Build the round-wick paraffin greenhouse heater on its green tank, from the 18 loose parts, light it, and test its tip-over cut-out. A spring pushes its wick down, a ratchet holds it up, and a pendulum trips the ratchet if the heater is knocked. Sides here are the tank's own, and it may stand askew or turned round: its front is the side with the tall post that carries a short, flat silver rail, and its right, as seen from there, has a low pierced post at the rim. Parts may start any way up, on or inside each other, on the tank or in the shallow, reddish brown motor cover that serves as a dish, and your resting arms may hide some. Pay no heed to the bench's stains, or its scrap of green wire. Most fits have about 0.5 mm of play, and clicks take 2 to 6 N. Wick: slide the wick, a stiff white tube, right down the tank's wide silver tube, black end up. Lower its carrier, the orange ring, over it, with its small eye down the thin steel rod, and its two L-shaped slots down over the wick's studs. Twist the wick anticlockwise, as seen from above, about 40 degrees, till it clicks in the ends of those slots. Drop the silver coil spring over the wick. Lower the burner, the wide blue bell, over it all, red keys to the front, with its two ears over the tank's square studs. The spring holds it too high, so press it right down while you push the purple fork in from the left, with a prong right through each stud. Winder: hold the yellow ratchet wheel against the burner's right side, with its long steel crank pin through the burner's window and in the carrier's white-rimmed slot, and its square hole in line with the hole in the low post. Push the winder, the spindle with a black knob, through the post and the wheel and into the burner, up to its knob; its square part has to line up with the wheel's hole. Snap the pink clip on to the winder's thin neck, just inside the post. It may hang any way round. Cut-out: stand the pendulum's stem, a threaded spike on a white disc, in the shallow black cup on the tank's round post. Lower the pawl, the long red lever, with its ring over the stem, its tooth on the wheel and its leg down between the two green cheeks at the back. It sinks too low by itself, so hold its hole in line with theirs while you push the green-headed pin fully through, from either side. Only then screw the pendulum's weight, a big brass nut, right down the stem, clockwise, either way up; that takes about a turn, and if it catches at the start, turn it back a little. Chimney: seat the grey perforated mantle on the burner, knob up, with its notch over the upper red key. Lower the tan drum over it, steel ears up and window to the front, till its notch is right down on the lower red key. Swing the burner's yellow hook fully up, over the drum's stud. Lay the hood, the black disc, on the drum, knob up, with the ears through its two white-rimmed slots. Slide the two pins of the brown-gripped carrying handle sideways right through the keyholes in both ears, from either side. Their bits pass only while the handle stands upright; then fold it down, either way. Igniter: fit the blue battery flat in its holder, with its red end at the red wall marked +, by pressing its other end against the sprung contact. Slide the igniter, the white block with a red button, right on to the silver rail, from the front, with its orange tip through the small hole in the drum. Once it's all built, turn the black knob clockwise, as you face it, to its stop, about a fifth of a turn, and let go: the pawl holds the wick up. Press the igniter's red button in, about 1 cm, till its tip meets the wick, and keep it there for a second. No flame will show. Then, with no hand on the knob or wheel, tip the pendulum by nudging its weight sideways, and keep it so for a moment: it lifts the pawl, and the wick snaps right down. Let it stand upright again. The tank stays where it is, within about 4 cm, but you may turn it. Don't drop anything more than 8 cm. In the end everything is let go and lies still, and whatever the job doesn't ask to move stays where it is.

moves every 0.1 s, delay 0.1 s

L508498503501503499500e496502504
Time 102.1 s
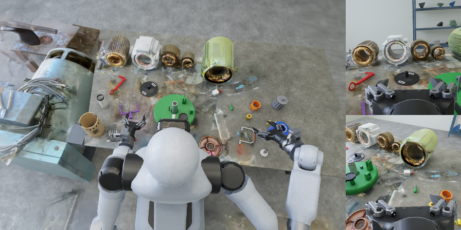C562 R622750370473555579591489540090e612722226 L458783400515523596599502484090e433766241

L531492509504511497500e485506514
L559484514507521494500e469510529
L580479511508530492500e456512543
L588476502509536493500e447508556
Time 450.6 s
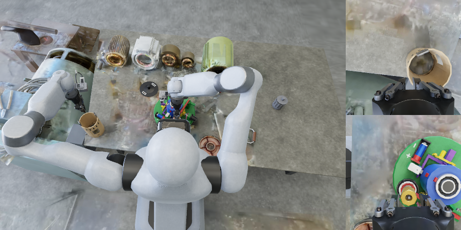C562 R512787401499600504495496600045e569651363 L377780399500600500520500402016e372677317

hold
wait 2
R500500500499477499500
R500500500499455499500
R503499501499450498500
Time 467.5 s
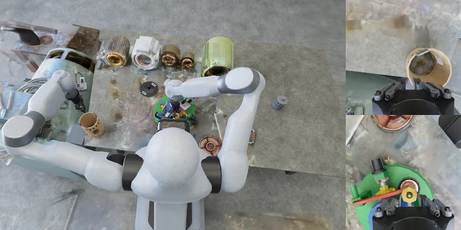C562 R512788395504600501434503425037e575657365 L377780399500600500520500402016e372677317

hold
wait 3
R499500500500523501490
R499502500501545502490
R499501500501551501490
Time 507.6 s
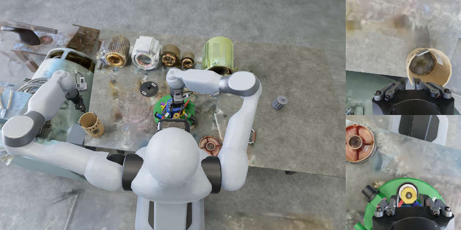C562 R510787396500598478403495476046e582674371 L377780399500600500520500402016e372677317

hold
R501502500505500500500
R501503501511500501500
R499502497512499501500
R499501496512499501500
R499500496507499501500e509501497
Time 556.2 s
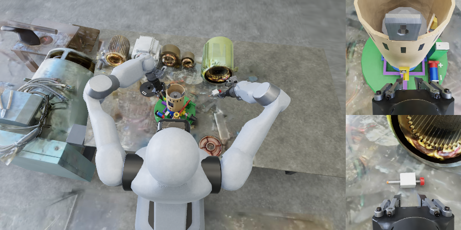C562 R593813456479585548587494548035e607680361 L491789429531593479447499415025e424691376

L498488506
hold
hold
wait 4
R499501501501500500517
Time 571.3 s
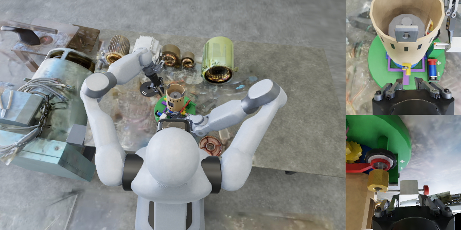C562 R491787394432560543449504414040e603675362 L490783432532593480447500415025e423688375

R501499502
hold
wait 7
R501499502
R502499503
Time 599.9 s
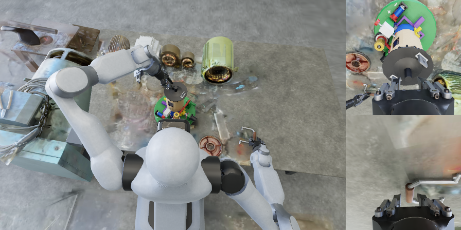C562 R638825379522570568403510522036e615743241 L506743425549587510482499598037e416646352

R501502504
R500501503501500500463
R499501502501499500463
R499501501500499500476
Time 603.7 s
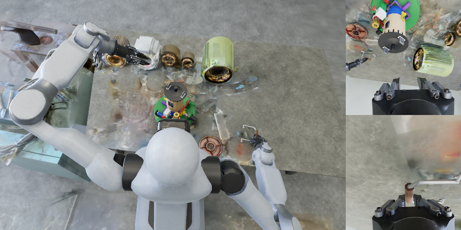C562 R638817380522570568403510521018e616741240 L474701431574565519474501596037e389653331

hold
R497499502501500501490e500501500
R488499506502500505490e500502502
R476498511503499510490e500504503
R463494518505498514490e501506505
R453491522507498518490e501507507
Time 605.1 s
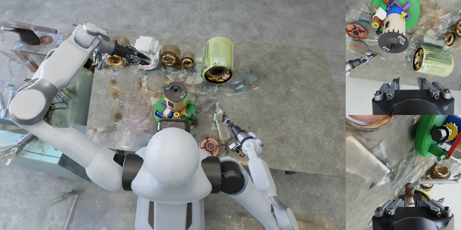C562 R578787405461535585438422504018e617750250 L474701431574565519474501596037e389653331

R455444516508498529490e502509514
R462443514507498528490e501508514
R468448510506498526490e501508513
R476451509505499523490e501506512
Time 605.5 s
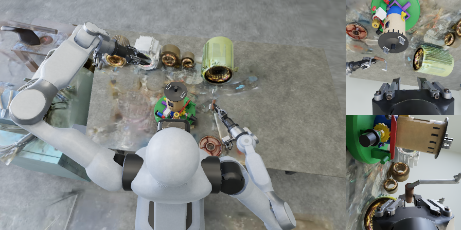C562 R564766410451510587471404495018e618753255 L474701431574565519474501596037e389653331

R481457506504499521490e501505511
R486462505503499518490e501505509
R490472504502499514490e501504508
R494478503502499510490e501503506
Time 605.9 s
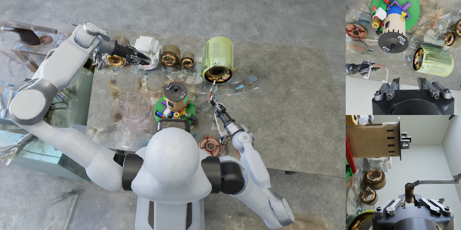C562 R558749412450492586501400491018e618755259 L474701431574565519474501596037e389653331

R496487501501499506490e500502504
R498494501e500501502
R499497500
R500498500
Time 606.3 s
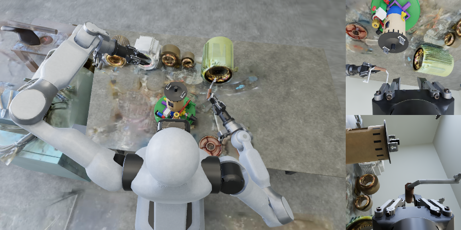C562 R557745413450487586508401490018e618756260 L474701431574565519474501596037e389653331

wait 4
R499497500501500501490e499501500
R497494500501500504490e498503501
R494490500500499507490e497505502
R491484499501498511490e496506504
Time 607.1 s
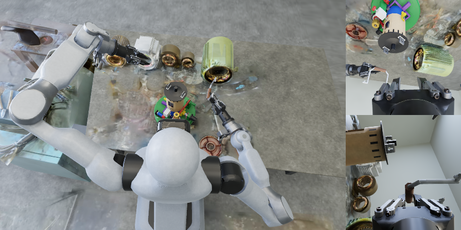C562 R557743413450484585512401489018e618756261 L474700431574565519474501596037e389653331

R488478499502497514490e495508506
R487475498502496517490e494510507
R487469498502495520490e493511509
R488466498502495522490e492512510
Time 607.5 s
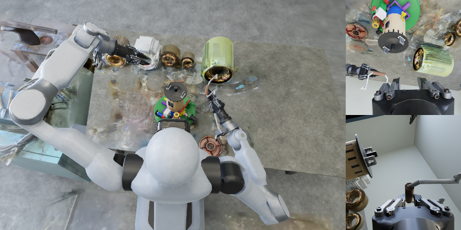C562 R553732412452469582539409488018e615760264 L474700431574565519474501596037e389653331

R490462498503494524490e492513512
R492461497502494527490e491514513
R497460498502494529490e490514514
R499460498502493531490e489515517
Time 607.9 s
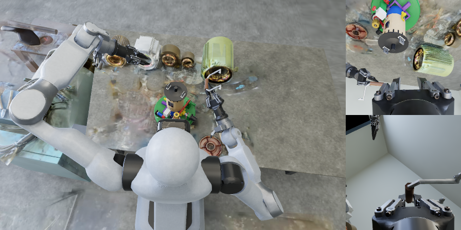C562 R552718411460451578568428490018e612765268 L474700431574565519474501596037e389653331

R503463500501492532490e488515518
R505466501500492532490e488514520
R508470504500492533490e488514521
R508475505499491534490e487514523
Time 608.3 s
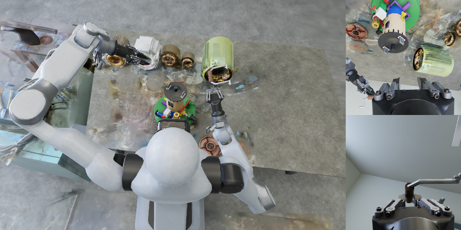C562 R556705412480436574595469498018e608770275 L474700431574565519474501596037e389653331

R508482509497490534490e486513523
R506487511496489534490e486512524
R502494513495489533490e486511526
R497500515494489532490e486510526
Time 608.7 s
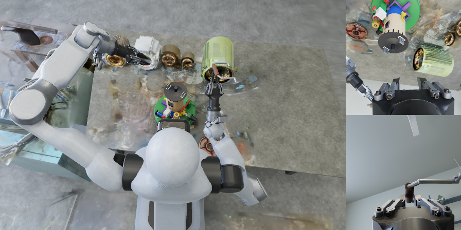C562 R561701418506437577595527514018e602776286 L474700431574565519474501596037e389653331

R491506518492488531490e486508527
R483510519491487530490e486507527
R476512518490486528490e486506526
R468514516489485526490e486504525
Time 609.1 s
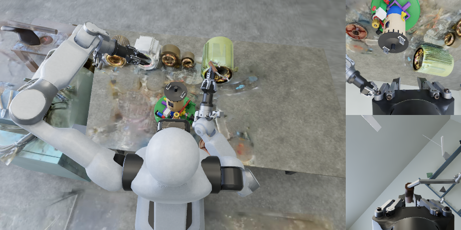C562 R557707426517452586574564522018e597779296 L474700431574565519474501596037e389653331

R463515514489485524490e487503525
R457516511489485521490e487502524
R454516508488486518490e488501523
R452515504488486516490e488500522
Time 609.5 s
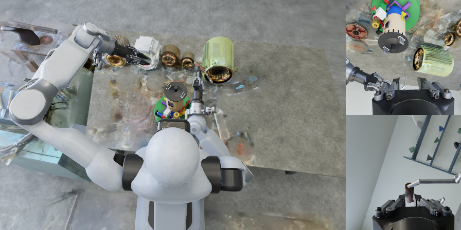C562 R539719433508477597538591518018e591780307 L474700431574565519474501596037e389653331

R451512500490486515490e489500520
R452511498490486513490e490499518
R455510495490487510490e491499517
R461507493492489508490e492498515
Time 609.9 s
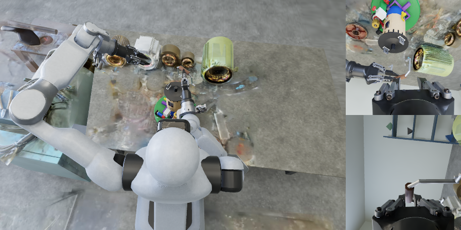C562 R521725433494492599519598509018e588780314 L474700431574565519474501596037e389653331

R465506493494491507490e493498512
R472504493495493505490e494499510
R479503494496495503490e495499508
R488500497498497502490e497499505
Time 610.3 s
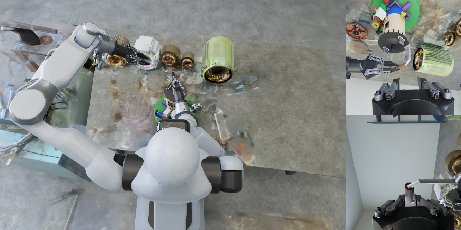C562 R507729431482501598510600501018e585779318 L474700431574565519474501596037e389653331

R494498498e499500502
R498498499
R499498499
R499497500
R499497500
R499498500
hold
hold
R499498499
R499498499
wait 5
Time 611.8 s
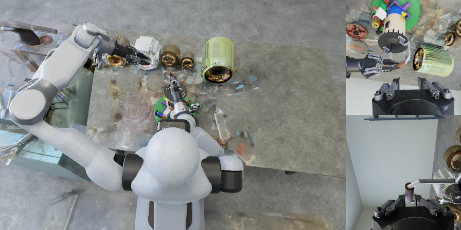C562 R505729430480502598508600500018e584780319 L474700431574565519474501596037e389653331

hold
R500503499
R501505498500501500490
R501508497e485511480
R500508497500501500490e481513477
R502508498
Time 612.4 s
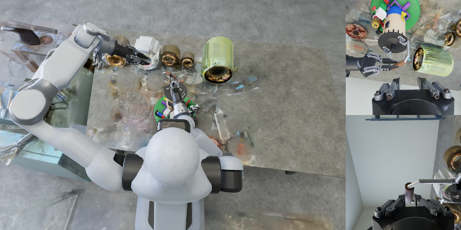C562 R505730429481501598508600501018e582781316 L474700431574565519474501596037e389653331

R501506500
R501506501
R501507501e493504489
R501508501e492505488
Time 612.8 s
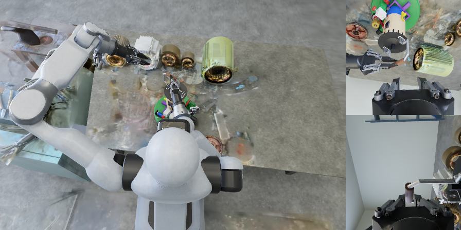C562 R505732429481501598508600501018e580783312 L474700431574565519474501596037e389653331

R501507501
R501506501
R501506500
R501507500
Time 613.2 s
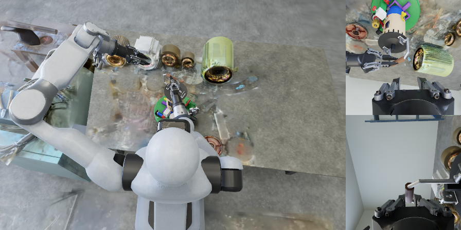C562 R505733429481501598508600501018e578784309 L474700431574565519474501596037e389653331

R501508500
R501508501
R500507501
R500505500e496502495
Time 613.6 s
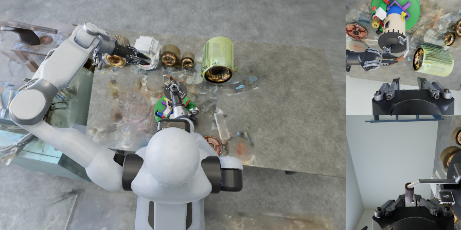C562 R505735429482501598508600501018e578784308 L474700431574565519474501596037e389653331

R500503500e496502495
hold
hold
hold
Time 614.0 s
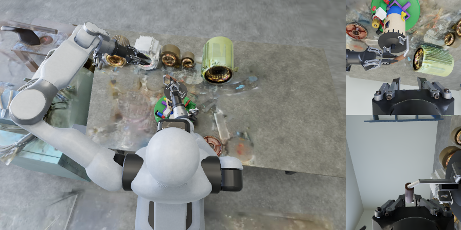C562 R505736429481501598508600500018e578785306 L474700431574565519474501596037e389653331

hold
R501501500
R502501499500499499490
R502501499
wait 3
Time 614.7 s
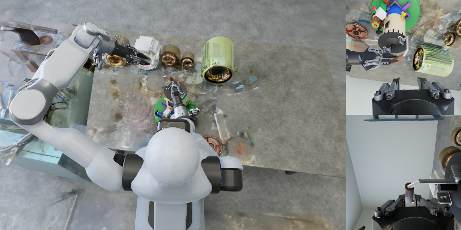C562 R506736428481501598509600500018e579784306 L474700431574565519474501596037e389653331

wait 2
R501500499
R503500498
R504500497
R504500497
R504500497
R504500498
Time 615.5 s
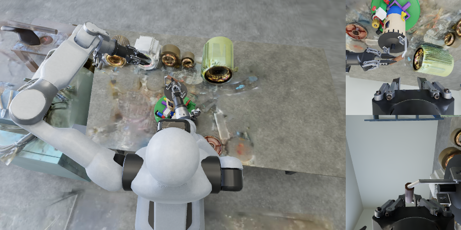C562 R507736427481501598509600501018e580784305 L474700431574565519474501596037e389653331

R504500498
R503501498
R503501497
R504500497
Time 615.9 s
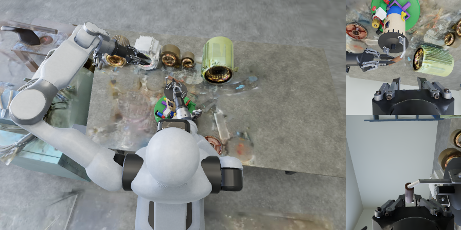C562 R508736426481501598509600501018e582784303 L474700431574565519474501596037e389653331

R504500497
R504500498
R504500498
R504500499e499501493
